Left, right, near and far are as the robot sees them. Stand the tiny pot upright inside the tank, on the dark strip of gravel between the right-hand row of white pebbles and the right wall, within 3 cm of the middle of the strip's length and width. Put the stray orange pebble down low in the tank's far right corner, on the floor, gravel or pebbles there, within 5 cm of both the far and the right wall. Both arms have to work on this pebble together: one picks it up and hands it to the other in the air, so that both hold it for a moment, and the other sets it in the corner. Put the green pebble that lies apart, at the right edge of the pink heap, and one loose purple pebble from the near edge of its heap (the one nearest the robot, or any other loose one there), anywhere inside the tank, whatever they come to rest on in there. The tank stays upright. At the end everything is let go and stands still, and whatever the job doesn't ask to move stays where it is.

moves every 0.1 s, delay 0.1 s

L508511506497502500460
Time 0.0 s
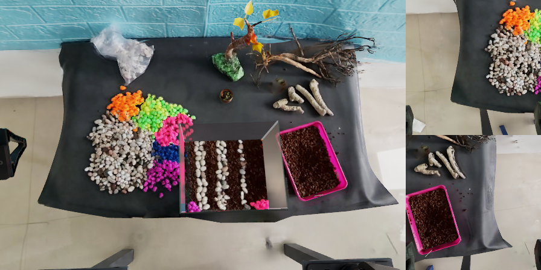C576 R596603280499589545600500502098 L418605274499591541600499503098

L517521512494503501460
L523531517492504501460
L523534521492503501462
L519531521494501501472
L518529521495501502490
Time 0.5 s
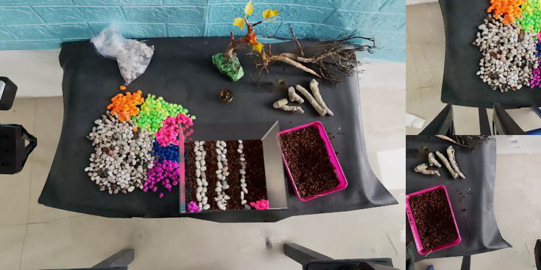C576 R596603280499589545600500502098 L426615278502595531600499495028

L520530522495501502500
L520531521494501502500
L520533521494501502500
L520533521494501501500
L520532520494501501500
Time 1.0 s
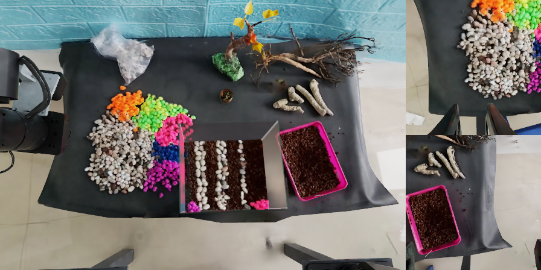C576 R596603280499589545600500502098 L435628284502598521599500489023

L521533520494502501500
L521535519494502502500
L520534518494502502500
L519536517494502502500
L519536517494501501500
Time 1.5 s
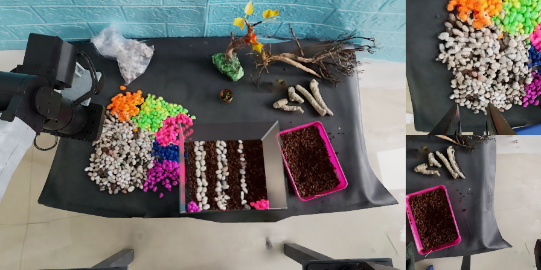C576 R596603280499589545600500502098 L444642291502599511599499483023

L519535517494501501500
L519534517495501501500
L517529517497501501500
L515524516498501500500
L512517514499501500500
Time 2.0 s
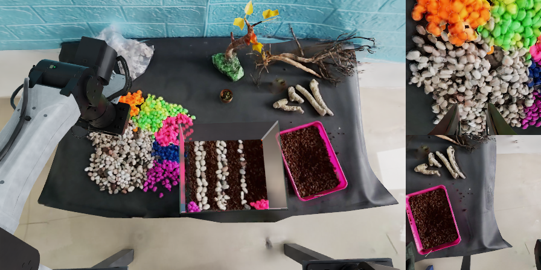C576 R596603280499589545600500502098 L451657295501600501598499479023

L510514512
L509512509499500500500
L509510508
L508510507498500500500
L507509506
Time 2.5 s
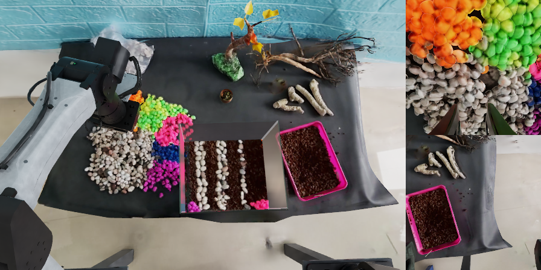C576 R596603280499589545600500502098 L454663298501600499597499477023

L506508505
L506507504499500500500
L506508504
L505506504
L504504503
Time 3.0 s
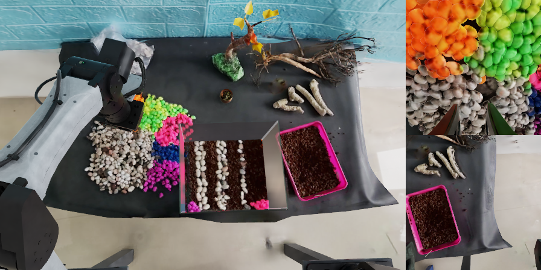C576 R596603280499589545600500502098 L455667299500600498597499476023

L503501503
L503500502
L503500502
L503501502
L503501501
L503501502
L502501501
L502501501
L502501501
L502501501
L502501501
L502501501
hold
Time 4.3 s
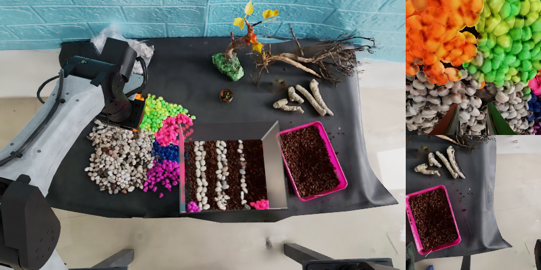C576 R596603280499589545600500502098 L456667301501600498597499476023

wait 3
L501503499
L501506498
L502509498
L501509497
L501511496
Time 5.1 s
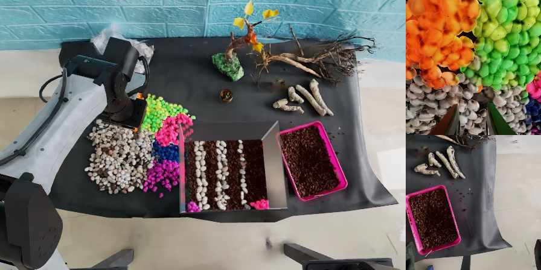C576 R596603280499589545600500502098 L457668301501600499597499477023

L500513494
L500515494
L500514494497500501500
L500513495
L500513496
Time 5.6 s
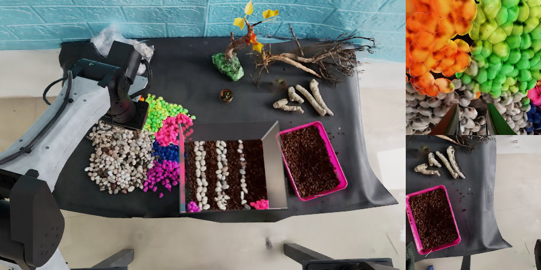C576 R596603280499589545600500502098 L457671301500600498597499477023

L500512496
L500513496
L499515495
L499514495
L498514495
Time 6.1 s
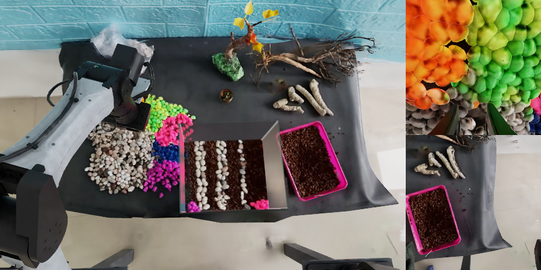C576 R596603280499589545600500502098 L458674301500600497597499477023

L499514495
L499513495
L498511495
L499508495
L498506495
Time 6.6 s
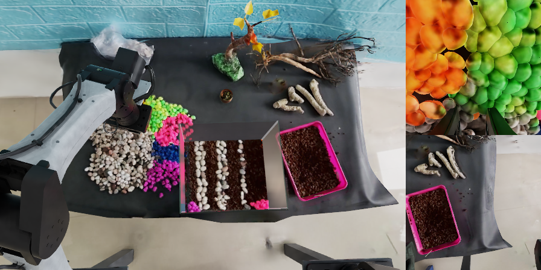C576 R596603280499589545600500502098 L458676301500600498597499477023

L498506495
L498506494
L498506494
L498506494
L498506494
L498506494
L498505495
L499503497
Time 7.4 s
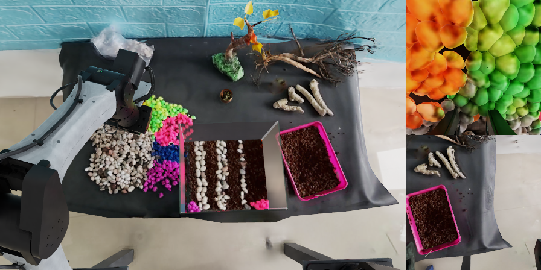C576 R596603280499589545600500502098 L458677300500600497597499477023

hold
hold
hold
L500500499500500500495
L500500500500500500495
L500499500500500500494
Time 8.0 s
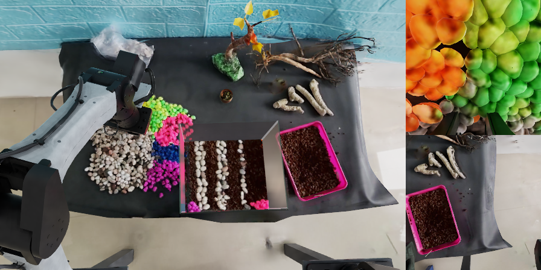C576 R596603280499589545600500502098 L457678299500600496597499477020

L500499500500500500494
L500499500501500500494
L500499500501500500495
L500499500500500500495
L500499500500500500495
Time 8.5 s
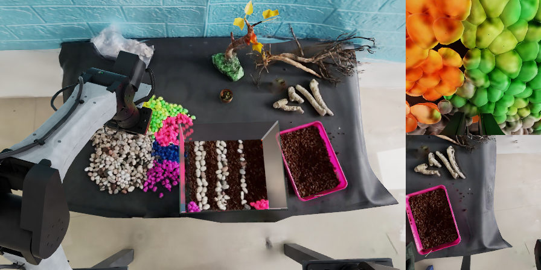C576 R596603280499589545600500502098 L458678299500600496597499477012

L499499500500500500495
L499499500501500500507
hold
hold
hold
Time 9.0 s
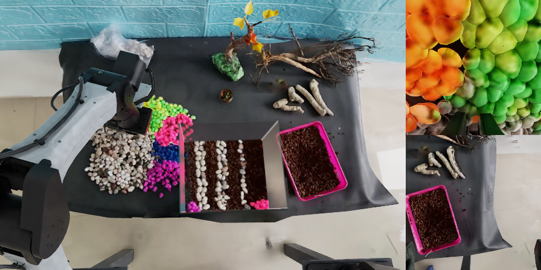C576 R596603280499589545600500502098 L458678299500600496597499477012

hold
R489502500503493503460 L500484499500500499500
R478503500505486506460 L501469499
R479502500505487506461 L501469500
R476497500508485506481 L504457499502499494500
R474495501509483506490 L506448495502498491500
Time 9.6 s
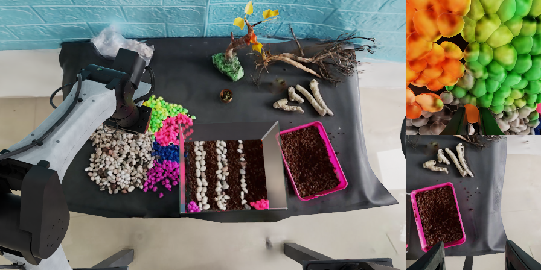C576 R593605280493589545600504509046 L458676299500600494597499477012

R471497500509482507500 L509440493502498488500
R467497501510479509500 L514435491502497482500
R463498501511477510500 L515438485501495478500
R470497501510481508500 L511453485500496482500
R468495501511479508500 L513456484499496480500
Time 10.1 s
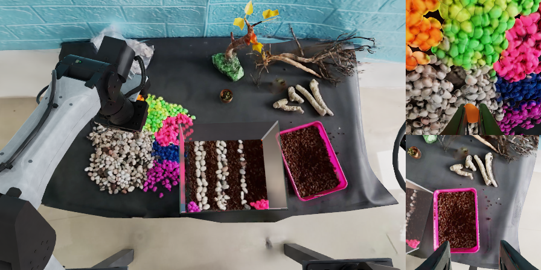C576 R583607279476584548595510529041 L462660296515599495597484479012

R466495501512477509500 L516458481498496477500
R461496500512474511500 L519456478498495473500
R458496499512473512500 L519453476498494471500
R458495499513472512500 L522452476499494470500
R457494498514472513500 L525453477499495470500
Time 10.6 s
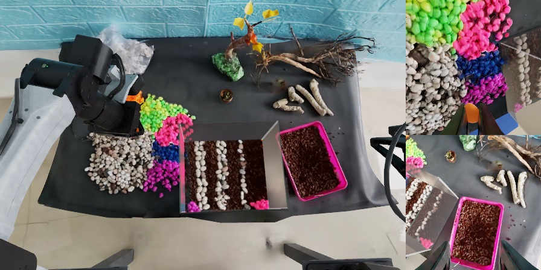C576 R573609279456577547584516552041 L467649290540591494590459486012

R458493497514472513500 L527455478498495470500
R459492497515472513500 L528454480499495469500
R459492497515472513500 L530455482499494469500
R459494497514472514500 L532454483500494468500
R459496497512472514500 L537453487501494468500
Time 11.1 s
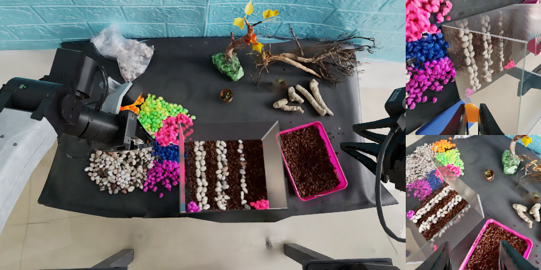C576 R559609279434564539561516577041 L476639281567574493574433496012

R460497497512472514500 L542453488502495468500
R460497496511474513500 L547456492503495469500
R461497494511475513500 L551458493503496470500
R468496494509479512500 L543461498504497474500
R468498495508481511500 L542461503505496475500
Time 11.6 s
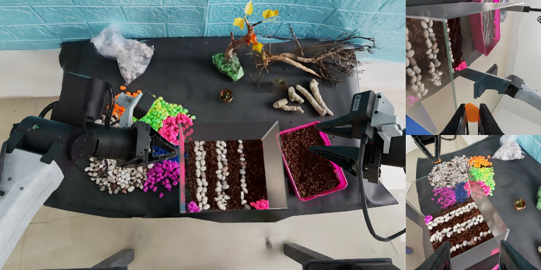C576 R546611278418552523534512593041 L490632275586552497552415505012

R465500495507482511500 L544462505505496476500
R461501494507481511500 L548462502505497476500
R458503494506483511500 L535462504507498480500
R458504496506485510500 L519462507509498484500
R459503496505488509500 L507464508509499489500
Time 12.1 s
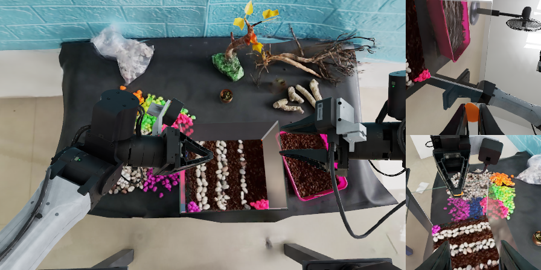C576 R532614277410544508512507599041 L506630274594535499534407511012

R470500498503491508500 L502470505509500492500
R475499499502494507500 L501474501508501493500
R479499499501495506500 L500475500508501494500
R479501497500495505500 L500476500508502494500
R481502497499496504500 L500477499508502495500
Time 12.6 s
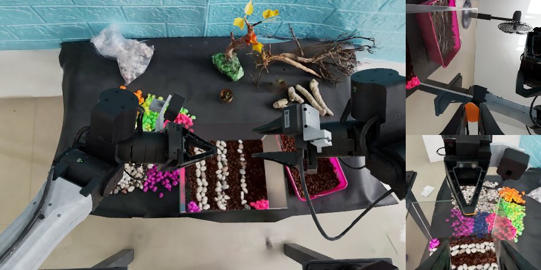C576 R521616276408539502503501600041 L507627275595531502531405511012

R485502498499496503500 L500477499508502495500
R487502498499497503500 L500477499508502495500
R488502498499497502500 L500477499508502495500
R489502498499497502500 L500477499508502495500
R489504498498497502500 L500477499508502495500
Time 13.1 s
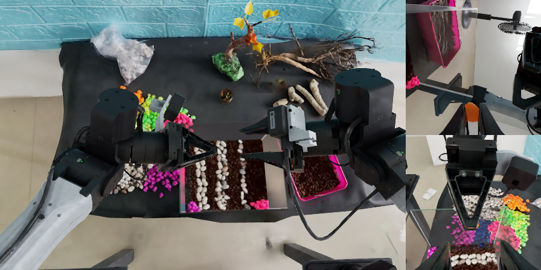C576 R516616276407536499499500600041 L507627275595531502530405511012

R491504498 L500479499508502495500
R494502498 L500483500506501496500
R496502497 L500490502504501497500
R497502497 L500495503
R498502497 L499496503
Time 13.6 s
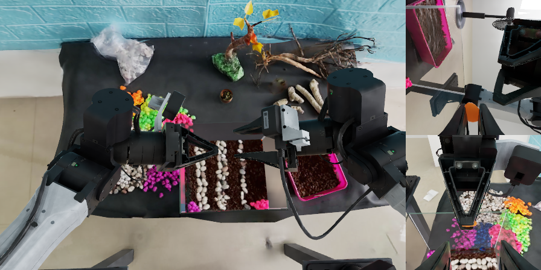C576 R514617276406535498498500600041 L507622275596527502527404505012

R498502497 L499497503
R498503497 L499498503
R498503497 L499498503
R498503497 L499498503
R498503497 L499498503
R498503497 L499498503
R498502497 L499498503
R498501497 L500498503
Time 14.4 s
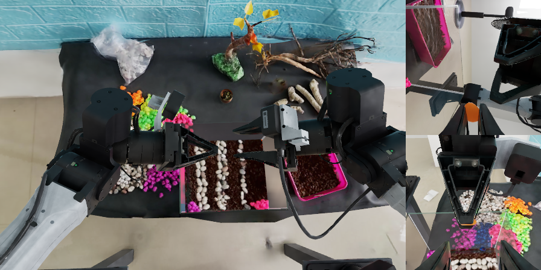C576 R514617276407535498498501600041 L507622275596526502526404505012

R499499497 L500498502
R499499497 L501498501
R499499497
R499499497
R499498498
R499498498
R500498498
R500498498
R499498498
R499498498
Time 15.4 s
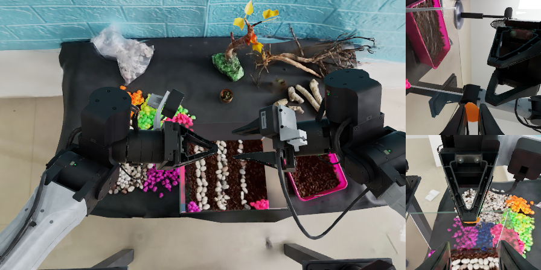C576 R514618276407536498498502600041 L507621275597526502526403504012

R500498498
R500498498
R500498498
R493502498500499501495 L500501500500500501509
R487505497500499501495
R486506497
R487506501 L500503499
R490504504 L500504499
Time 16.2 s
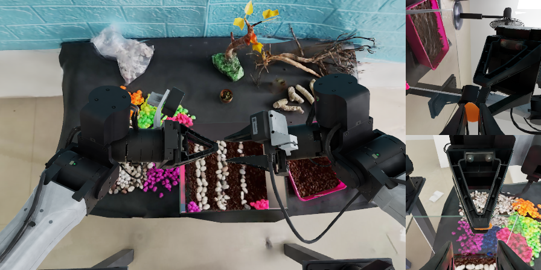C576 R510619274406534494495503600037 L507620275597525502525403503012

R491504505502503499500 L500504499
R491505505502503499500 L500504499
R494504506501503499500 L500504499
R494504506501503499500 L500504499
R494504506501503499500 L500504499
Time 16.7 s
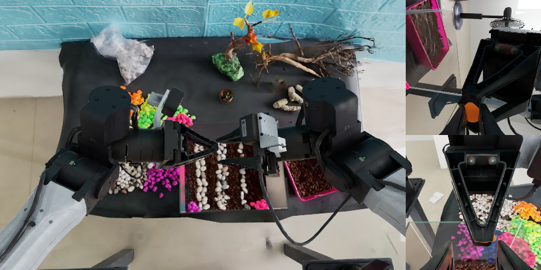C576 R507620274406534494495503600037 L507620275597526502526403503012

R493504504 L499503500
R495504505 L499503500
R498503505501503499500 L500502500
R499502506501503499500
R500501505
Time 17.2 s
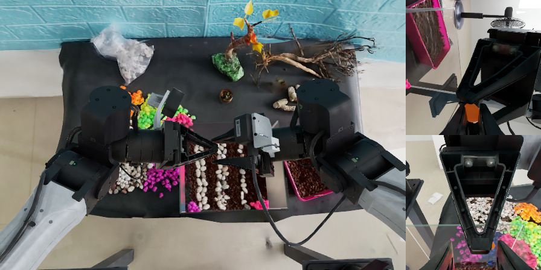C576 R505621274406534495496503600037 L507621275597526502526404503012

R500501505 L500502501
R500501504 L500502501
R500501504 L500502501
R500501504 L500502501
R500501504
R500501504
R500501504
R500501503
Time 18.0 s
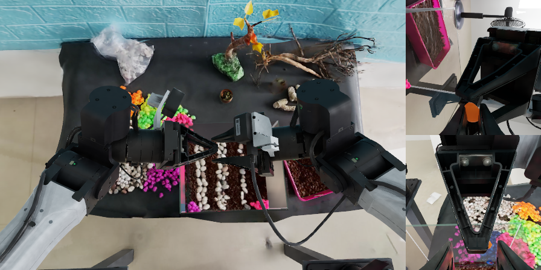C576 R505621274406534496497503600037 L507621275597526502526404503012

hold
hold
hold
R500500501501500500495
R500500500501500500495
R500500500500500500490
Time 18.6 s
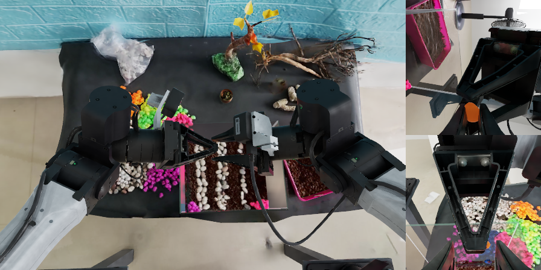C576 R505621275406535497498502600033 L507621275596527502526404503012

R500500500500500500490
R500500500500499500490
R500500499500499500490
R500499498500499500490
R500499498500499500491
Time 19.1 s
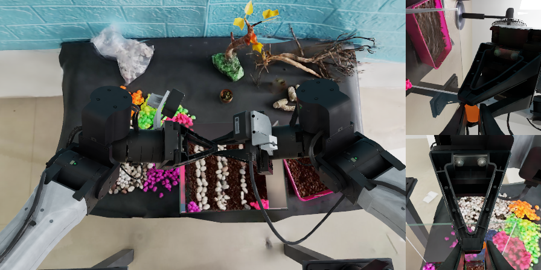C576 R505622275406535498499502600018 L507622275596527502527404504012

R500499498500499500491
R500499498500499500495
R500498498500499500495
R500498498500499500495
R500499498500499500505
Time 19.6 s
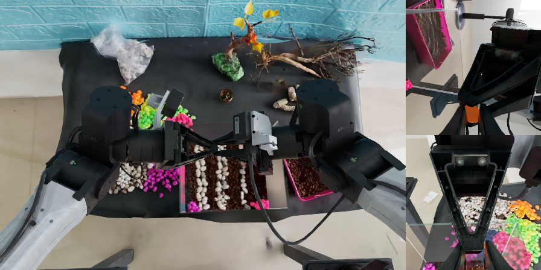C576 R505622275406535498498502600018 L507622275596527502527404504012

R500499498
R500499498
R500499498
R500499498
R500499498
R500499498
R500499498
R500499498
R500498498
R500498498
R500498499
R500498499
R500498498
R500498498
R500499499
R500498499
R500498499
R500498499
R500498499
R500499499
R500499499
hold
